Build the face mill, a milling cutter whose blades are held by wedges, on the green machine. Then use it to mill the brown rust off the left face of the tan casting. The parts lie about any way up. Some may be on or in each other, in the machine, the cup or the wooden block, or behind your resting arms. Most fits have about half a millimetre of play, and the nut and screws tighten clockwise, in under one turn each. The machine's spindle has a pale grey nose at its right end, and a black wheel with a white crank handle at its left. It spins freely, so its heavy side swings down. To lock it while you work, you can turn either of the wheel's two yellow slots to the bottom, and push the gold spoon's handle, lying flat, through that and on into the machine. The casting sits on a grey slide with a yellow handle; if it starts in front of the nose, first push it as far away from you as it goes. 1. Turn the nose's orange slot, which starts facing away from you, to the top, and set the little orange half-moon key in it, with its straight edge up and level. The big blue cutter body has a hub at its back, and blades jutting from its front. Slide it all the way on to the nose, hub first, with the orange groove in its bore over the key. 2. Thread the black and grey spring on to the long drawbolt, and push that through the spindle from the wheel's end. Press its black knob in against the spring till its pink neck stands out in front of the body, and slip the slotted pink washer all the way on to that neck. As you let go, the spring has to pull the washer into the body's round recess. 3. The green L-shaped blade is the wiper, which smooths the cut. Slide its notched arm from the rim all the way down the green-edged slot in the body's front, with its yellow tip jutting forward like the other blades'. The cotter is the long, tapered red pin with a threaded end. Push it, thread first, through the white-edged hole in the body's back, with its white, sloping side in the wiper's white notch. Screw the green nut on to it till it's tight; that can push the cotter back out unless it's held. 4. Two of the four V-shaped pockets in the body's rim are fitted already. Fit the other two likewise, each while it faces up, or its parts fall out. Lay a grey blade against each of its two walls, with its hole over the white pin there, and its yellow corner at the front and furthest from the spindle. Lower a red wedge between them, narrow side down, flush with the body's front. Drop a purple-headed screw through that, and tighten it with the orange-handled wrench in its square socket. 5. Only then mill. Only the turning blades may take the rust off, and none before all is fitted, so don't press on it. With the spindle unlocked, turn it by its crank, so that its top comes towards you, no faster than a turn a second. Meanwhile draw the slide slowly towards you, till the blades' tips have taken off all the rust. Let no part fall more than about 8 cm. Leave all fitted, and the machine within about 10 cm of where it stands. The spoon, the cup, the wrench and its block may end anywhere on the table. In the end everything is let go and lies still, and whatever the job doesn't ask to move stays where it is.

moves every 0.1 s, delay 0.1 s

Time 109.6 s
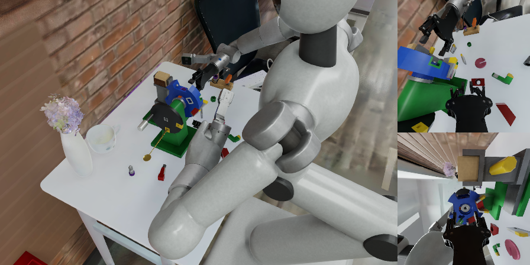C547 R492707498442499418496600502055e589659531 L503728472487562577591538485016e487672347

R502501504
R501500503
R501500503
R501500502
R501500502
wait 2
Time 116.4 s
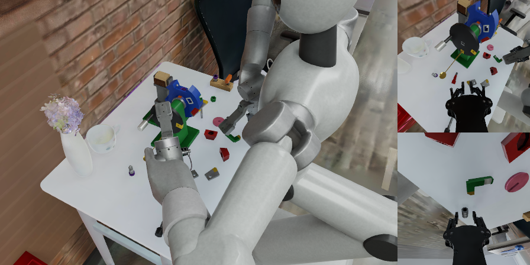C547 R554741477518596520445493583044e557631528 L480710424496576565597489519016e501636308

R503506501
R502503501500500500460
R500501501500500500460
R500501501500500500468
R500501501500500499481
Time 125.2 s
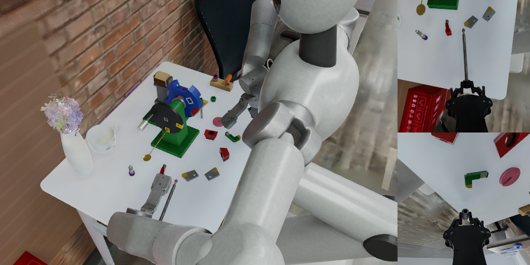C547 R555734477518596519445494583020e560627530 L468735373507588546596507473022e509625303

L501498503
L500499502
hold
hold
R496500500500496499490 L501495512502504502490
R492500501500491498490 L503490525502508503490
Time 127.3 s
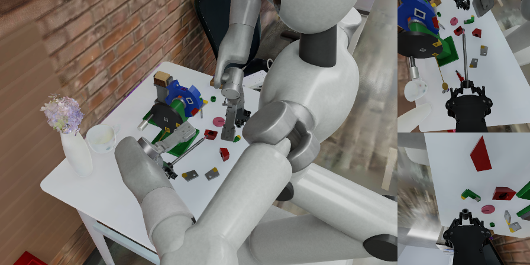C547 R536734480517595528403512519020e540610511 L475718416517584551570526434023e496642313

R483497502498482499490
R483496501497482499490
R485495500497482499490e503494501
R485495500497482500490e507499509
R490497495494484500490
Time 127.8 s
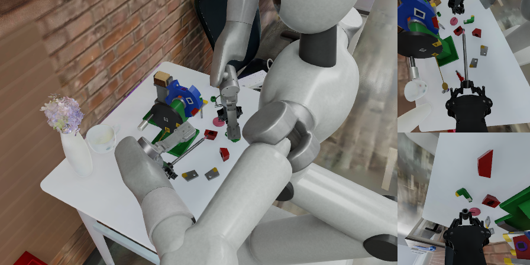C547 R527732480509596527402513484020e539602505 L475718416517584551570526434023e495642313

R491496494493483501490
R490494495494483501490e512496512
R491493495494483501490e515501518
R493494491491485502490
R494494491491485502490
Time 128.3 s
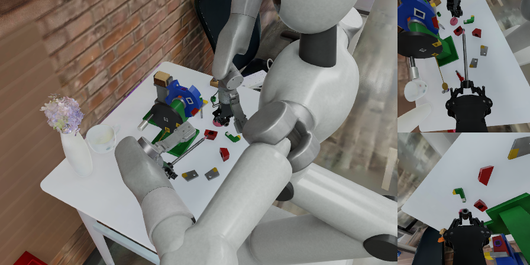C547 R522729476500599515412507453020e544601511 L475718416517584551570526433023e495642313

R493493493492484502490e519502520
R493492493492484502490e522508525
R495493490490486502490
R495494490490485502490
R494493492492484503490e519510519
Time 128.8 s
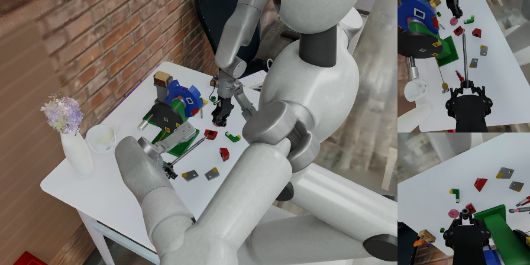C547 R519726471494600500429496430020e552601518 L475718416517584551570526433023e495642313

R493493493493484503490e520516521
R495495490493485502490
R494495492494484503490
R493495492495483503490e512515513
R493495494497483503490e512521515
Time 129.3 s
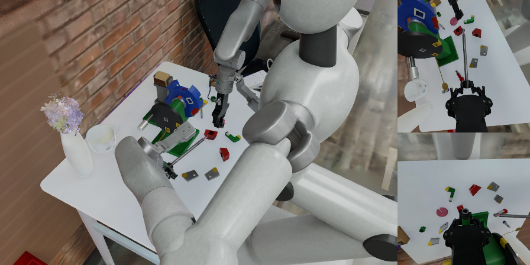C547 R516722467491599485459483411020e559604524 L475718416517584551570526433023e495642313

R495497491496484503490
R496497491497483504490
R496497492499483504490
R496497493500483504490e502513505
R495497493501482505490e502516505
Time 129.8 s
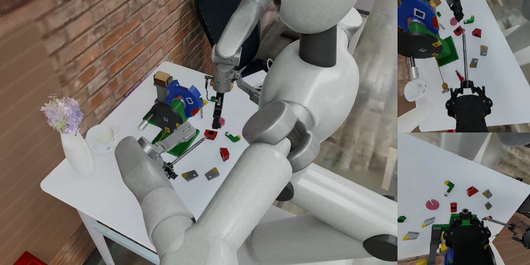C547 R513720463490597480491479403020e561609527 L475718416517584551570526433023e495642313

R497499492501483504490
R498499491502483504490
R498499492502483505490
R499499492502482505490e497506500
R499499492503482505490e497507500
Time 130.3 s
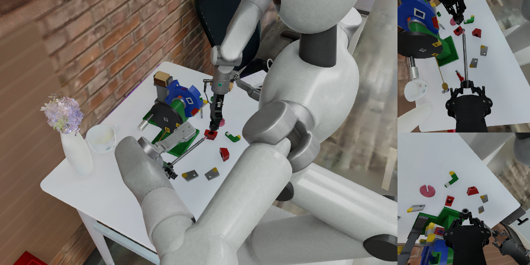C547 R511719460487597480524484404020e560612527 L475718416517584551570526433023e495642313

R500499491502483505490
R500499491502482505490
R500499491503482505490
R500499491503484504490
R501500494501490502490
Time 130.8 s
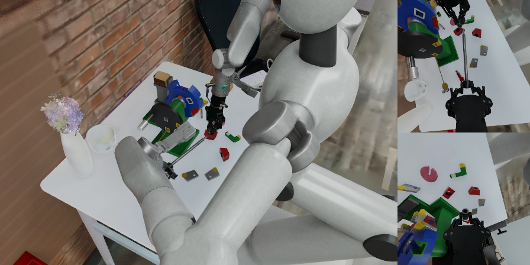C547 R510719456483597480551492415020e558613527 L475718416517584551570526434023e495642313

R500500495501490503490
R499499495502486504490
R501500495502489502490
R500500496502491502490
R500499495502489503490
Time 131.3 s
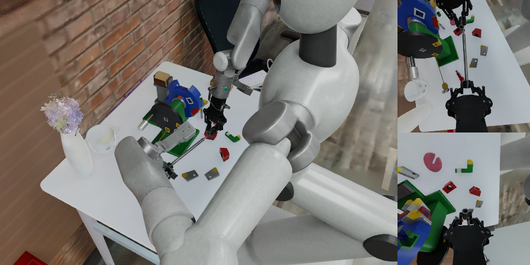C547 R509718454481596480569498427020e556612526 L475718416517584551570526434023e495642313

R501499497501493502490e499504500
R502500499e500505501
R502501499
hold
hold
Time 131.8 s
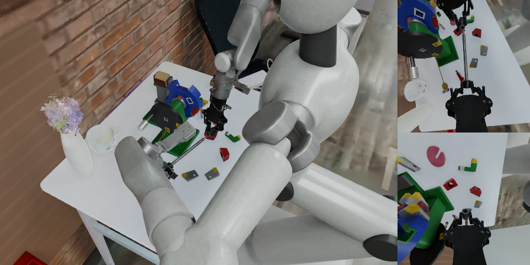C547 R509718453481596480573500432020e556613526 L475718416517584551570526434023e495642313

hold
R501501499500501500508
R501501498499501501500
R500500495
R498500495
R498500496
R496500497
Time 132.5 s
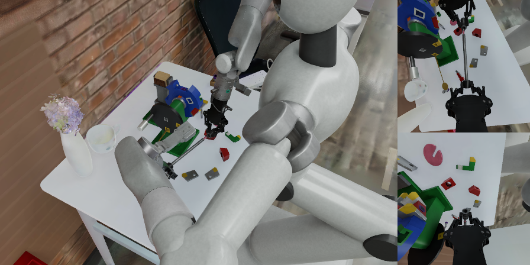C547 R509718452480596479573500431020e556614525 L475718416517584551570526434023e495642313

R495500497
R494500496
R495500497
R495500496
R495500495
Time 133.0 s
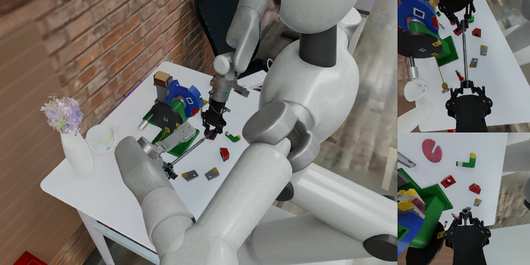C547 R508718450480596479573500431020e553614524 L475718416517584551570526433023e495642313

R495500495
R495501495
R495501495
R495500495
R495500495
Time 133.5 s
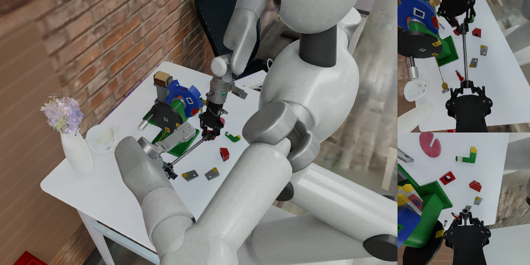C547 R506718448480596479573500431020e551614522 L475718416517584551570526433022e495642313

R495500495
R495500495
R495501495
R495501495e496505498
R495500495e497505499
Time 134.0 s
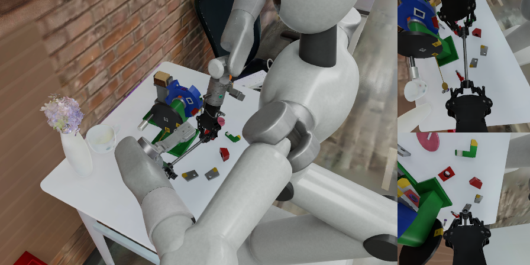C547 R503718445480596479573500431020e548615520 L475718416517584551570526434022e495642313

R495500495
R495501495
R495501496
R496500496
R495500495
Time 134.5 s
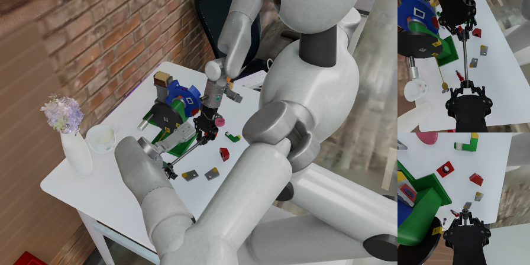C547 R501718443480596479573500431020e546616519 L475718416517584551570526434022e495642313

R495500495
R495501495
R495501496
R495500496
R496500495
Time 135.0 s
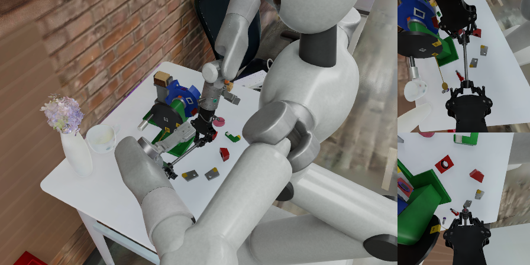C547 R499718441480596479573500431020e544617517 L475718416517584551570526434022e495642313

R495500495
R495501495
R495501495
R495500495
R496500496
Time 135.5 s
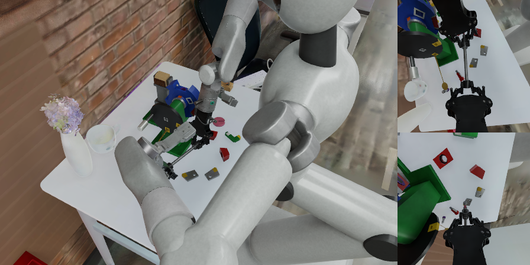C547 R497718439480596479573500431020e542617515 L475718416517584551570526434022e495642313

R496500496
R495500495
R495501495
R497501497
hold
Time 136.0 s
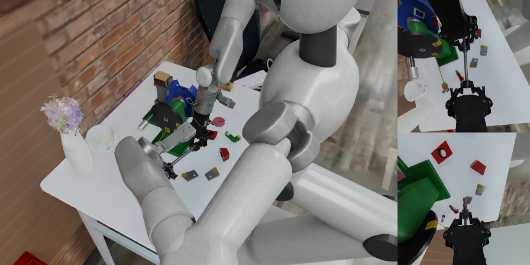C547 R495718437480596479573500431020e540617513 L475718416517584551570526434022e495642313

hold
hold
R500500500500500501514
R500500500500500501512
R500500500500500500508
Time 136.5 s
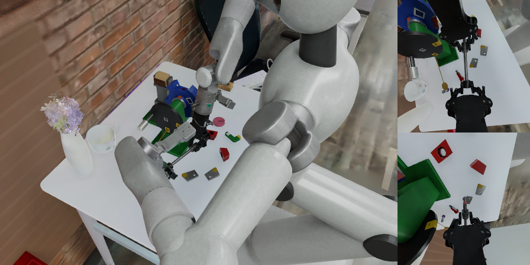C547 R495718436479596479573500431031e540617513 L475718416517584551570526434022e495642313

hold
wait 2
R502491503
R504483504
R505471506
R506464509
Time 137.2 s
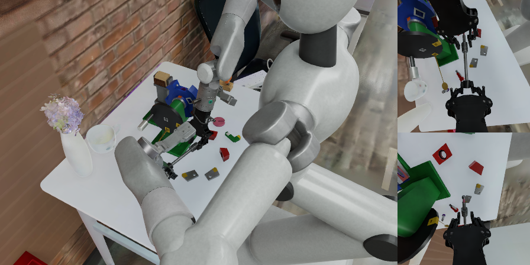C547 R496714437480596479572500431031e542615514 L475718416517584551570526434022e495642313

R502476507
R499491503
hold
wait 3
R500496502497504499500 L497491493500496499490
R499493505495508498500 L494482486501493499490
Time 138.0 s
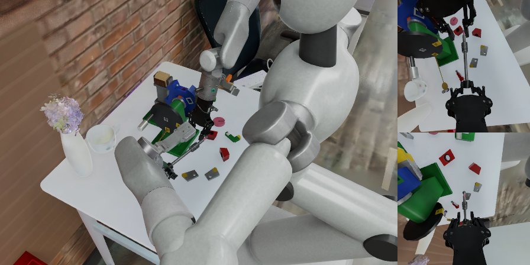C547 R498706439480595478571499430031e547610518 L474717416517584552572525435022e496641312

R497490508493512498500 L483478485501491500490
R497488509492513498500 L475480487500490500490
R497490508494510499500 L477485491500492500490
R496490508495510499500 L472493496500494500490
R497489508493512498500 L467497501500494499490
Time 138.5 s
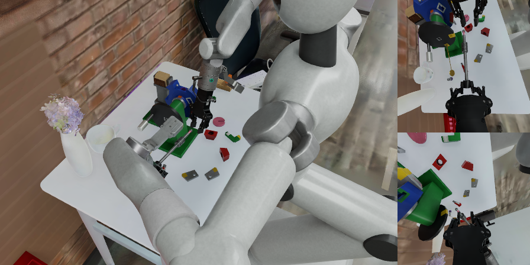C547 R497701443479593470556487418031e554610523 L464709411510583554580525446022e498637310

R497490508494511499500 L468498503501494500490
R497491509494511498500 L468499505501495500490
R497490510493513497500 L465500507500495499490
R496491510494511499500 L469499507500495500490
R497491511494512499500e518507511 L486499508500497500490
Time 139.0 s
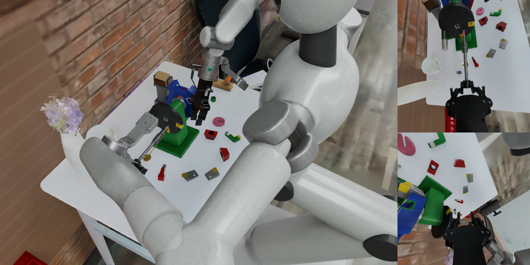C547 R497696446477590464539475411031e561610527 L450709413506583556585525453022e494641315

R498490513492516497500 L499500510
R498490515491517496500 L502500507
R498490517491517496500 L501500502
R497491518491517497500
R497492519492517497500
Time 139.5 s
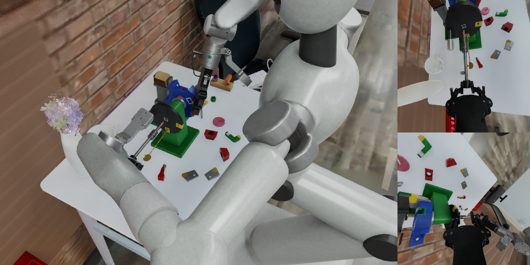C547 R496691452471586458512459409031e571612532 L448708416505583556586525455022e492643317

R498494520492518496500
R497494520492518496500
R498495521492517496500
R499496522492517496500e525512506
R500497522492518496500e525513505
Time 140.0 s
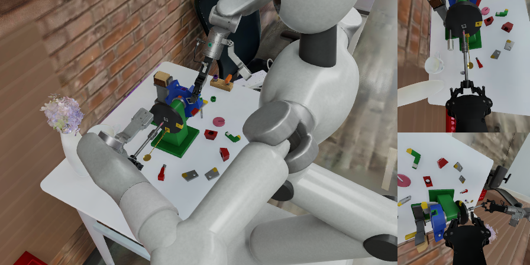C547 R495687463463581455478445419031e584615536 L448708416505583556586525455022e492643317

R501498521492518496500
R501499522492517495500
R502500522492517495500
R502501524493518495500
R504502524493518495500
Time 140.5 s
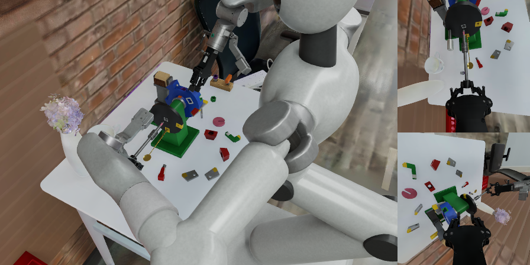C547 R496686473455578456451437440031e596619537 L448708416505583556586525455022e492643317

R505502524492517495500
R505502524492517494500
R506504524492518494500
R506504524493518494500
R508505524492517494500
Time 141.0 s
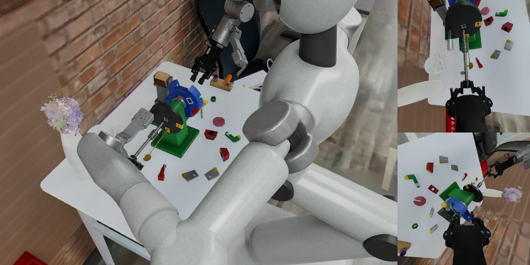C547 R498686484449576460430436468031e607622536 L448708416505583556586525455022e492643317

R509505523492516494500e521510496
R510507524492517494500
R510508523491518494500
R512508522491517493500
R513509522492516493500
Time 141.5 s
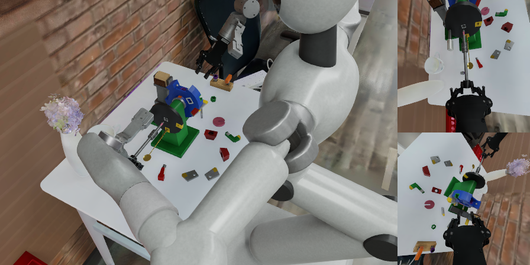C547 R503688495445575463419442501031e617626534 L448708416505583556586525455022e492643317

R513509522492517493500
R514509522491517493500
R515510522491516493500
R515511522491516493500
R516512521491516493500
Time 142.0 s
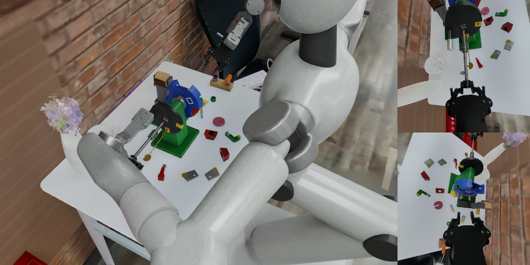C547 R509692505444576467418454533031e626628530 L448708416505583556586525455022e492643317

R517512520490516493500
R517513519490517493500
R517513519490516493500
R518513517490516493500
R519515517490516493500
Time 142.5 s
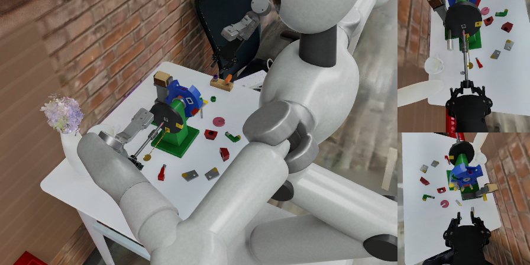C547 R517697513444577469427472563031e633629526 L448708416505583556586525455022e492643317

R519515515489515494500
R520515515489515493500
R520516515489516493500
R519515513489515494500e508494494
R513511509493509496500e504494497
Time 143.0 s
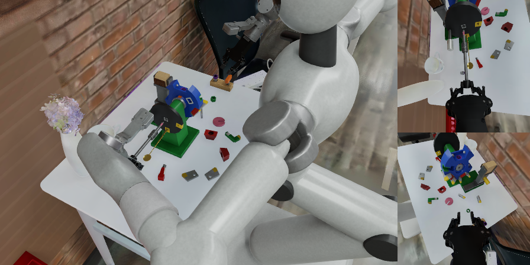C547 R525703520442575468445493584031e638630522 L448708416505583556586525455022e492643317

R514513507495507495500
R512510506494508496500
R511510507494508497500
R509508506495506497500
R507506505497504498500
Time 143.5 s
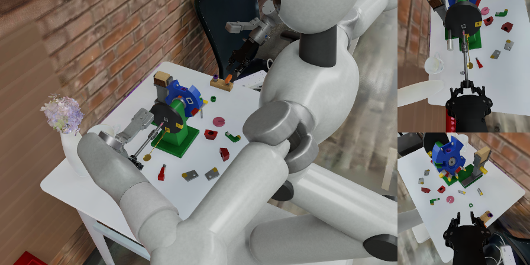C547 R530707522443575468455504589031e640629521 L448708416505583556586525455022e492643317

R506505504498503498500
R506505504497504498500
R506505504497504498500
R507506504497504498500
R507506504497504498500
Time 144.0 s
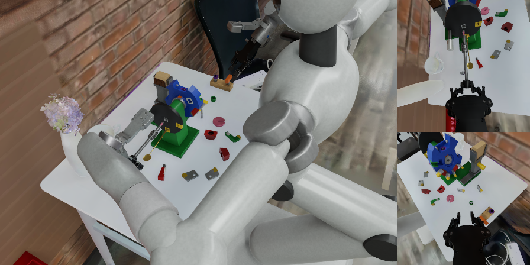C547 R532708523442575467461509591031e641629520 L448708416505583556586525455022e492643317

R505505503499503498500
R503503502
R501502500
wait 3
L502500501
L503499503501501500490
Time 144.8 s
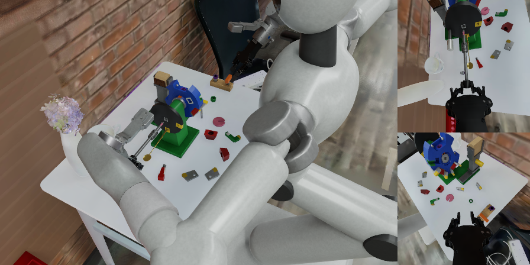C547 R533710524442575468463511592031e641629519 L448708416506583556586525455022e491643317

L503500505
L503500506
L504501507
L502500504
L501500503
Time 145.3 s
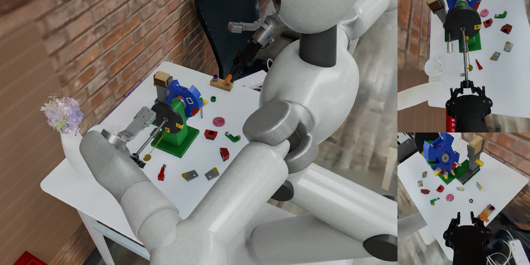C547 R533710524443576468463511592031e641629520 L449708418506583556585525454022e491644318

L501500504
L503500506
L503500507
L502500505
L502500505
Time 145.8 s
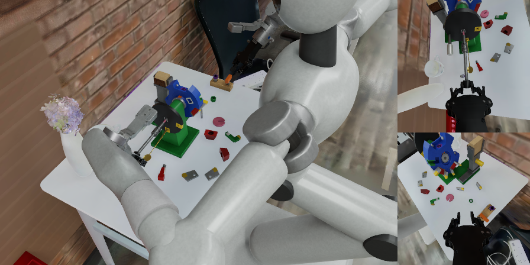C547 R534710524443576468463511592031e641629520 L450708420506583556585525454022e491644318

L503500506
L504500507
L503500505
L503500505
L503500506
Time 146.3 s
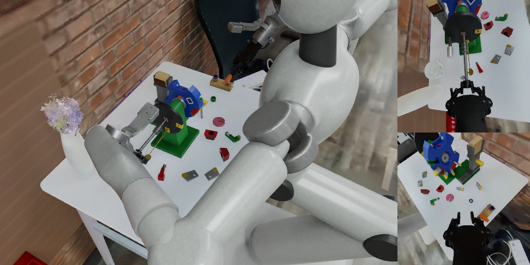C547 R534710524443576468463511592031e641629520 L451708422506583556585525454022e490645319

L502500504
L501501502
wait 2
L502500503
L503500506
L503500507
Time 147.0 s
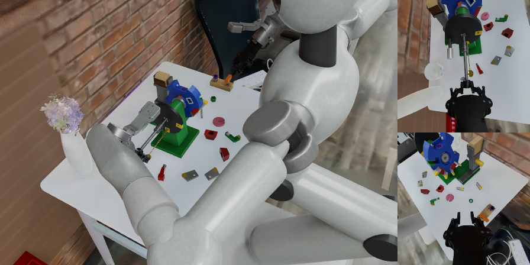C547 R534710524443576468463511592031e641629520 L452708423506583556585525454022e490645320

L503500507
L503500506
L502500504
L502500504
L503500506
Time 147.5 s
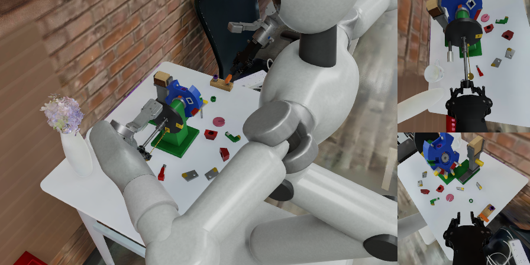C547 R534710524443576468463511592031e641629520 L453708426506583556585525454022e489646321

L504500507
L502500504
L502500504
L503500505
L503500507
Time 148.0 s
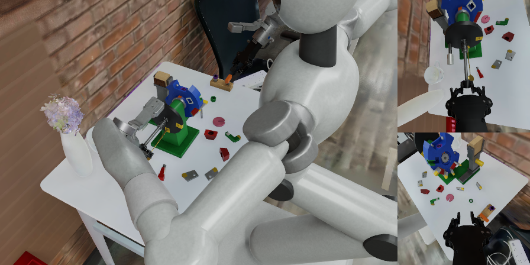C547 R534710524443576468463511592031e641629520 L454708428506583556585525454022e488647322

L502500505
L502500505
L503500505
L503500506
L502500504
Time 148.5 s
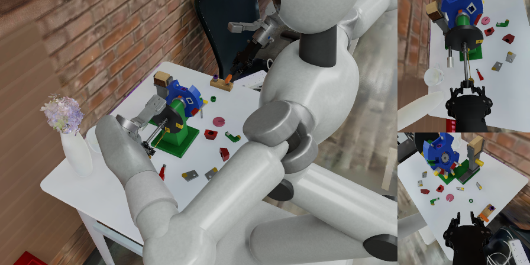C547 R534710524443576468463511592031e641629520 L456708431506583556585525454022e487647323

L502500505
L503500506
L504499507
L502499504
L502500504
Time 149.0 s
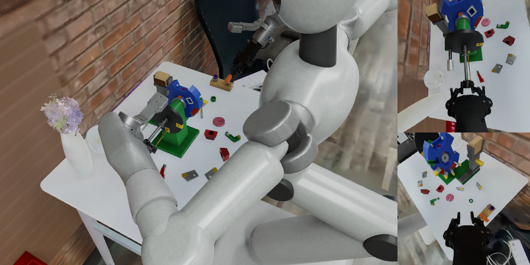C547 R534710524443576468463511592031e641629520 L457708433506583556585525454022e487648324

L503500506
L504500507
L502500505
L502500504
L503500505
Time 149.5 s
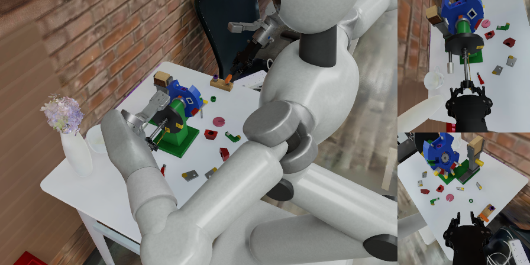C547 R534710524443576468463511592031e641629520 L458708435506583556585525454022e486649326

L503499506
L502499505
L502500505
L503500506
L504500506
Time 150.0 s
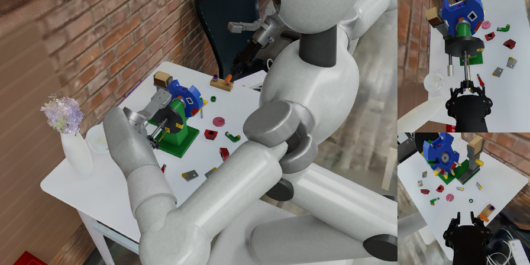C547 R534710524443576468463511592031e641629520 L459708437506583556585525454022e485650327

L502500504
L502500505
L503500506
L503499506
L502499504
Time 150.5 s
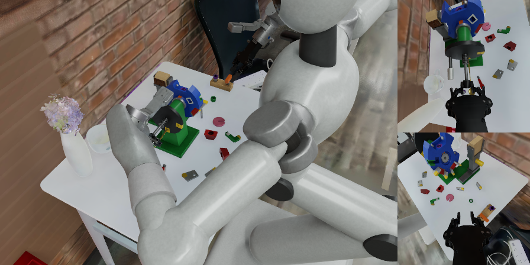C547 R534710524443576468463511592031e641629520 L460708439506583556585525454022e485651328

L502500505e501506502
L503500506e501507503
L504500507
L503499504
L503499504
